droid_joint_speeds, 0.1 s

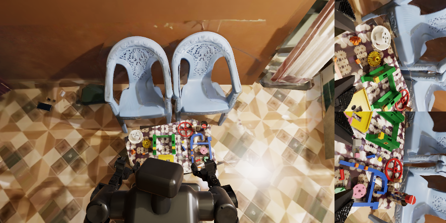R joints 57 -17 -7 -146 -10 35 8, 251 -227 187, 71 22 -67, 30 -96 0, 82. L joints 58 20 8 -146 13 32 -6, 255 227 193, 73 -21 -65, -28 -96 -1, 82. Camera 35 -27 1405, 43 2 -90, 2 -100 -1

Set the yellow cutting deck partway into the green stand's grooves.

[-0.18, -0.78, -0.38, -0.12, -0.09, 0.55, 0.66, 0.00, -0.09, 0.81, 0.32, -0.16, 0.14, 0.57, -0.63, 0.00]
